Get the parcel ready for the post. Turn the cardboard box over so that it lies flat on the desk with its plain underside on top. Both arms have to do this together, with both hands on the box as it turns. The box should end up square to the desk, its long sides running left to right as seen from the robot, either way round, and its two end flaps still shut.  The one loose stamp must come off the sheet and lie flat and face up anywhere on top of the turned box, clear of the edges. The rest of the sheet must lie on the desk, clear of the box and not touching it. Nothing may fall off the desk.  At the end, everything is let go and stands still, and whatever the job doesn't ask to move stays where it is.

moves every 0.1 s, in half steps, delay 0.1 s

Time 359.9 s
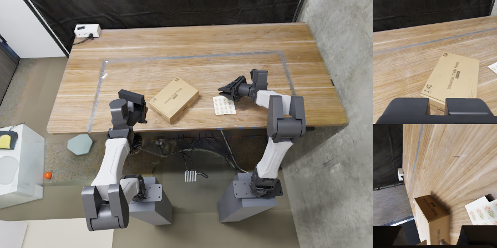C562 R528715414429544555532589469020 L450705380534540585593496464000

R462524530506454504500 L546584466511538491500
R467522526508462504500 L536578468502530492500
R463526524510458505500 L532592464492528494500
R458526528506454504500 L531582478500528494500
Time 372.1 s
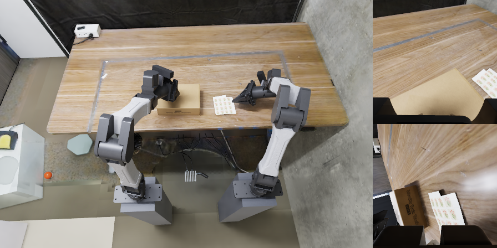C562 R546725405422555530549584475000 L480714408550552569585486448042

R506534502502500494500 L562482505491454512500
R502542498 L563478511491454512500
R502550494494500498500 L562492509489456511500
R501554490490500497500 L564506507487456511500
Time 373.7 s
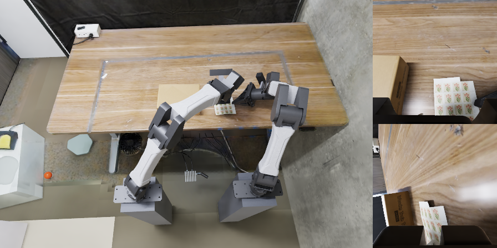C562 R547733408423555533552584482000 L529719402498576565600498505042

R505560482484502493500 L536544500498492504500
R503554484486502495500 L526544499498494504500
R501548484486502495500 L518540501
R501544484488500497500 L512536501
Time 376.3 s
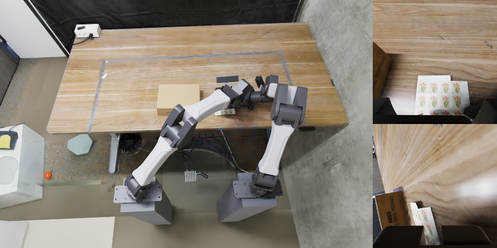C562 R547737406423555532551583478000 L536733403493576565599500511042

R506524492494500492500 L493516490
R504524492494500492500 L493514490
R504524492494500492500 L493516490
R506524492494500492500 L493514490
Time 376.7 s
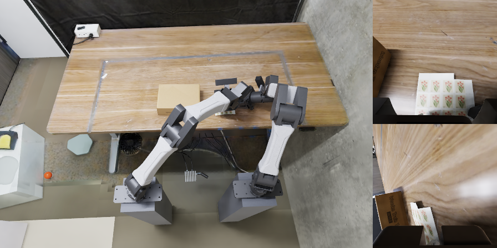C562 R547737406423555532551583478000 L535736403492576565599499512042

R506524492494500492500 L493514490
R504524492494500492500 L493516490
R504524492494500492500 L491520487
R504524492494500492500 L493520488
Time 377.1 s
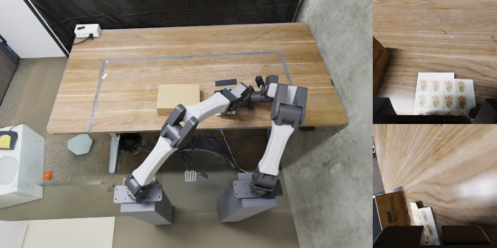C562 R547737406423555532551583478000 L535737403493575565599499512042

R506524492494500492500 L493516490
R506524492494500492500 L491514487
R506524492494500492500 L491514487
R504524492494500492500 L491514487
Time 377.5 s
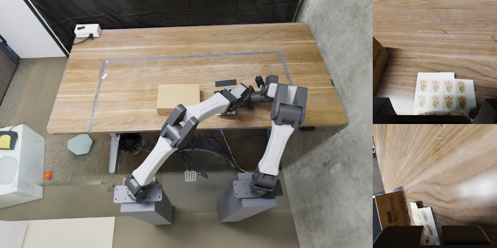C562 R547737406423555532551583478000 L536737403493575566599499512042

R504524492494500492500 L491514487
R506524492494500492500 L491514487
R506524492494500492500 L491514487
R506524492494500492500 L491512487494502504500
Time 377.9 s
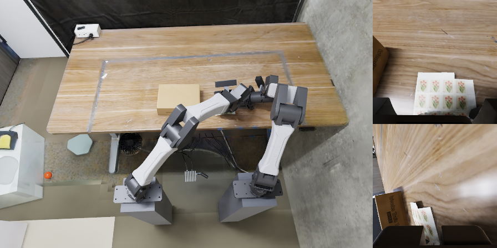C562 R547737406423555532551583478000 L536737403493574566599498513042

R504524492494500492500 L493512490494502504500
R504524494494500492500 L495512490494502504500
R506524494494500492500 L495512490494502504500
R506524494494500492500 L496510492496502504500
R506524494494500492500 L496510492
R506524494495500490500 L496510494
R506524494495500490500 L496510494
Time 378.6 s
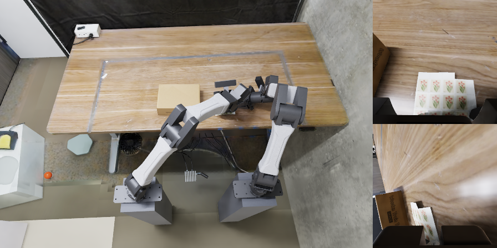C562 R547737406422555531550584478000 L535738402493575566599498513042

R508524494495502490500 L496510494
R508524494495502490500 L496508496
R508524494495502490500 L496508496
R506524494495500490500 L496508496
R506524494495500490500 L498508498
R508524496497500490500 L498508498
R508524496497502490500 L498508498
R508524496497502490500 L498508498
R508524496497502490500 L498508498
R508524496497500490500 L498508498
R508524496497500490500 L498508498
R508524496497500490500 L498508498
R508524496497500490500 L498508498498502502495
R508524496497500490500 L498508498498502502495
R508524496497500488500 L498508498498502502490
R508526496497500488500 L496508500498500502490
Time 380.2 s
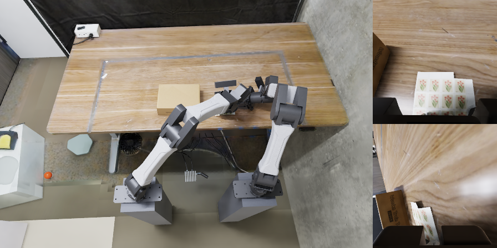C562 R547737406422554531549584477000 L535737402493575566599498513034

R508524496497502488500 L496508500498500502495
R508524496497502488500 L500510502498500500490
R508524496497502488500 L502508502498500500490
R510524497497502488500 L502508502500500500490
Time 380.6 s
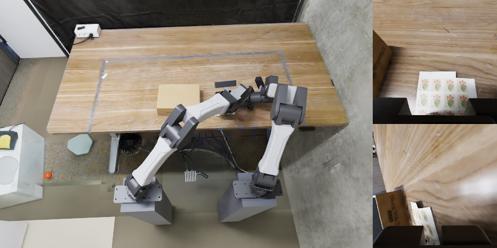C562 R547737406422554531549584477000 L534737402491575566599500513020

R510524497497502488500 L506510504500500496492
R510524499497502488500 L506510502498500498495
R510524499497502488500 L504510500498500498495
R510524499497502488500 L504504502498500496505
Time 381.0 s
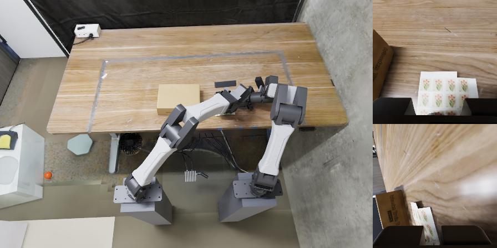C562 R547737406422554531549584477000 L534737401491575566599501513017

R510524499497502488500 L504500502
R510524499497502488500 L506496502500500496500
R510524499497502488500 L508490504502500494500
R510524499497502488500 L510482507504500492500
R510524499497502488500 L512472509507500490500
R510524499497502488500 L511460511509500488500
R510524499497502488500 L513448511509500488500
R510524499497502488500 L513448511509500488500
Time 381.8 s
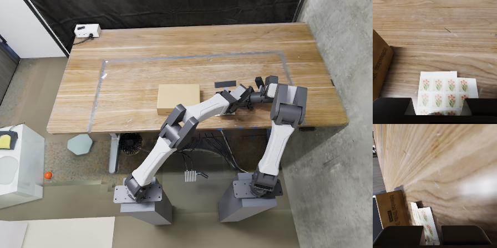C562 R547737406422554531549584477000 L534737401491575566599501513017

R510524499497502488500 L513448511509500488500
R510524499497502488500 L513450511509500488500
R508524498497502488500 L513448511509500488500
R510524499497502488500 L513448511509500488500
R510524499497502488500 L513448511509500488500
R510524499497502488500 L513450511509500488500
R510524499497502488500 L513452511509498488500
R510524499497502488500 L511454511509498490500
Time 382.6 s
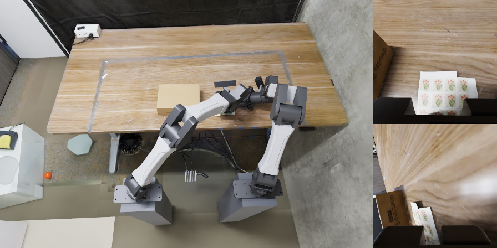C562 R547737406422554531549584477000 L534737401492575565599500512017

R510524499497502488500 L511458511509498490500
R510524499497502488500 L509464511508498492500
R510524499497502488500 L501476510508496498500
R510524499497502488500 L498492508506496502500
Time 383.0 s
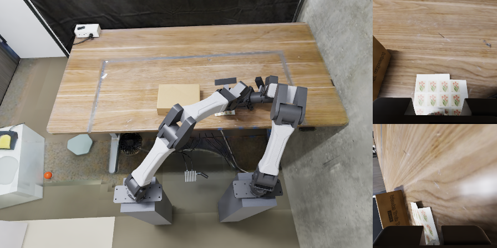C562 R547737406422554531549584477000 L536732402497575566599495511017

R510524499497502488500 L498498508504496502500
R510524499497502488500 L498498506
R510524499497502488500 L498500506
R510524499497502488500 L498502504
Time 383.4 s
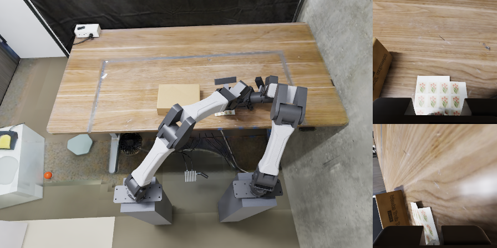C562 R547737406422554531549584477000 L536731402496574567599494512017

R510524499497502488500
R510524499497502488500
R510524499497502488500 L502504500
R510524499497502488500 L502506498
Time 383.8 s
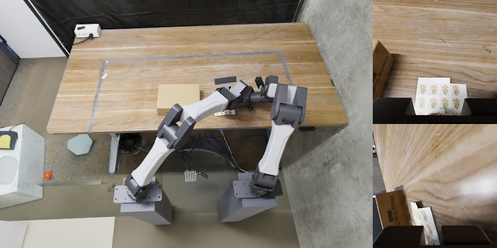C562 R547737406422554531549584477000 L536731403496573568599494512017

R510524499497502488500 L500508498
R510524499497502488500 L498512498
R510524499497502488500 L498512498
R510524499497502488500 L498510498
R506514504502500492500 L490482497498504504500
R503504510506500496500 L484452497498508504500
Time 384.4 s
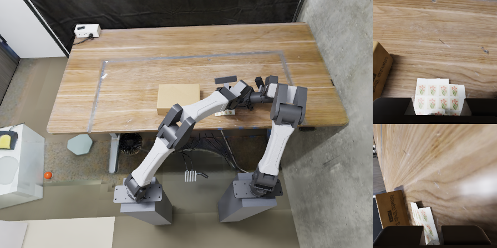C562 R547737406422554531549584477000 L536730403496573568599494512017

R501500512508500498500 L486440501500510502500
R505494524512500497500 L471422510502514498500
R508488534516500495500 L455406514502518496500
R510486535516500493500 L449410513502516496500
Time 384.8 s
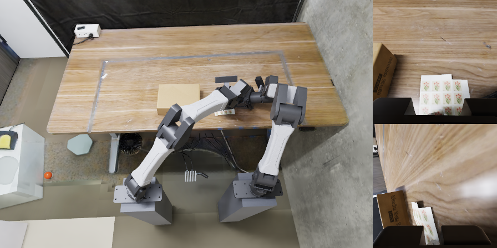C562 R547737406421553532549585479000 L534727401496574567600499508017

R512480541518500493500 L429432518500516498500
R513472547521500491500 L417462515496518500500
R513466553523500491500 L403482509492520506500
R511466547520500493500 L426488504494518504500
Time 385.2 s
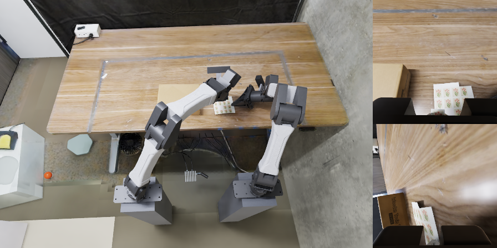C562 R547737409422553533550585481000 L524717405501573568600496502017

R512458531518500495500 L428484504496518502500
R511448517516500499500 L426482504498520502500
R512440509516498499500 L416482503496522502500
R514430501516498499500 L403486509498522502500
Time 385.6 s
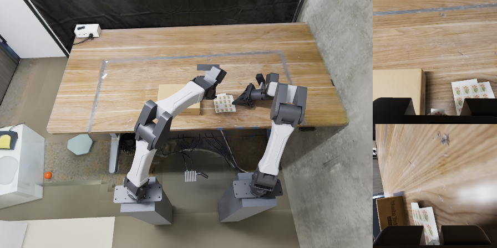C562 R548737410424555534552583482000 L513716407505575566600498496017

R518420497518498499500 L401492509498522502500
R518412499522498499500 L410496503496522504500
R516402499524498501500 L422502500496522504500
R512396499526498505500 L434502498498522502500
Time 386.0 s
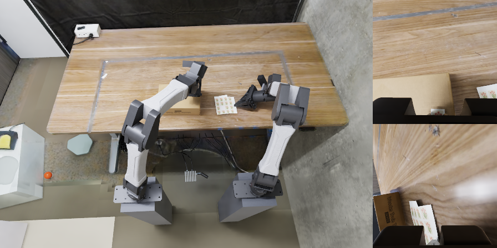C562 R551736406425558532555581479000 L498716410507576565599499490017

R508396500526498505500 L442502497498520500500
R504406504524498507500 L462498494498516500500
R502408504524498507500 L476498493500512500500
R502408500522498507500 L487500489502508498500
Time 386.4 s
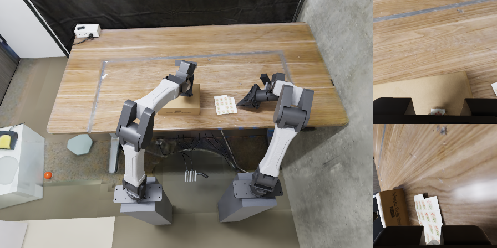C562 R552732404426559533555581480000 L491717411510577563599500484017

R504406500522498507500 L485504489500506498500
R506406504524498507500 L483504489
R504410506526498507500 L482500493
R501416510526498507500 L480504493
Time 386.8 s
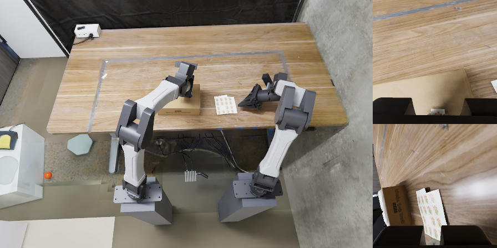C562 R553729402426559532556581479000 L491719411512577563598500482017

R497420512524498509500 L480508493
R495424512522498509500 L478512491
R495424512522498509500 L480508491
R495424514522498509500 L481508489
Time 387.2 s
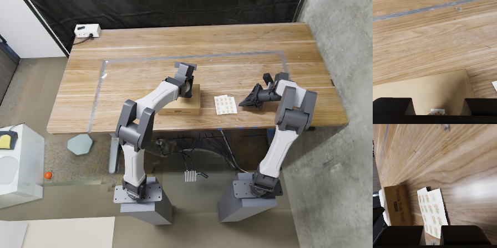C562 R554728402426559533556581480000 L490720411513576564598499481017

R495424514522498509500 L479508489
R495430514522498509500 L479508489
R495444512518498509500 L479508489
R495464510512498507500 L483508489
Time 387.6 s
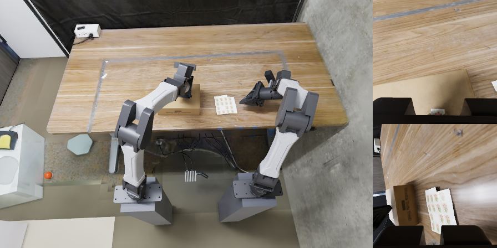C562 R554722402425556536554583485000 L490720411514576564598498481017

R498482508506498504500 L488508491
R500492508 L494506494
R502496506 L496506496
L496506498
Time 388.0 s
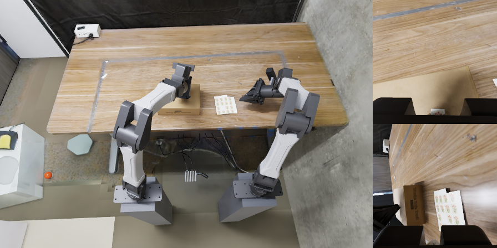C562 R553719403423552537552585489000 L489720410514576563598498480017

L496506498
L496506498
L496506498
L498506498
R500504500 L498506498
R500504500 L498506498
R500504500 L498506498
L498504498
R500504500 L498504498
L498504498
R500504500 L498504498
L498504498
L498504498
R500504500498502498530 L498504498500500502519
R500504500498502498530 L498504498500500500519
